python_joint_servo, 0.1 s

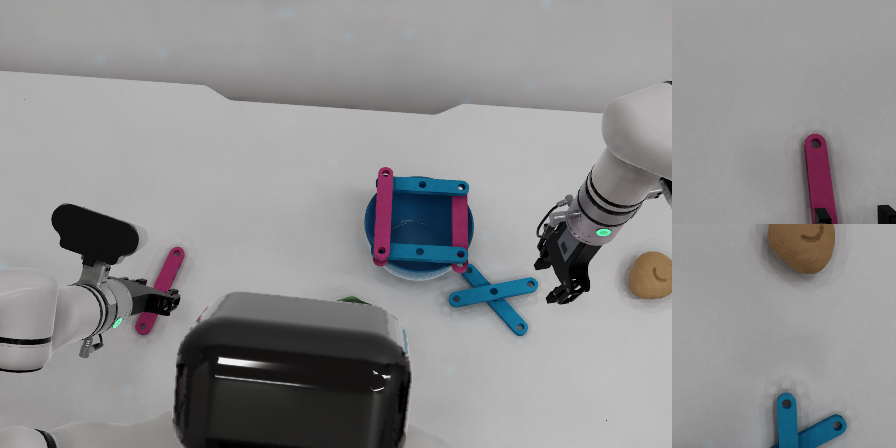R joints 49 79 48 65 80 -76 -80, 363 -252 138, -3 8 -100, -96 -30 0, 38. L joints -25 -81 -19 -95 176 -39 -80, 335 240 57, 48 -11 -87, -23 -97 -1, 38. Camera -74 -33 1055, 47 4 -88, 9 -100 0
right.servo_j([0.863, 1.370, 0.844, 1.128, 1.401, -1.331, -1.388])
right.gripper.move(0.038)
left.servo_j([-0.441, -1.407, -0.334, -1.662, 3.077, -0.676, -1.400])
left.gripper.move(0.038)

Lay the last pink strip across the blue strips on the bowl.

left.servo_j([-0.371, -1.411, -0.376, -1.652, 3.091, -0.646, -1.353])
